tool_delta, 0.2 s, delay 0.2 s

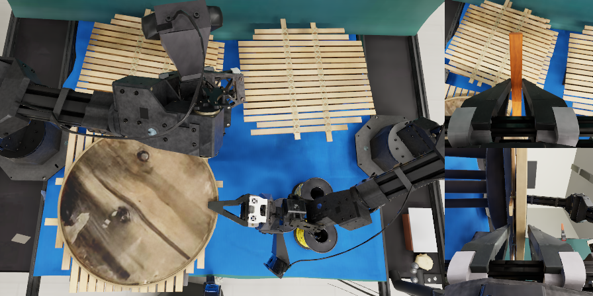R 14 593 20, -100 1 8, -1 -100 -1, 20. L -40 449 221, -18 74 64, 97 4 22, 13. Camera 791, 5 97 23, 100 -5 0

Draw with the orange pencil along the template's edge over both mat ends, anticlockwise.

R500500500500500500501 L448514498503508491487
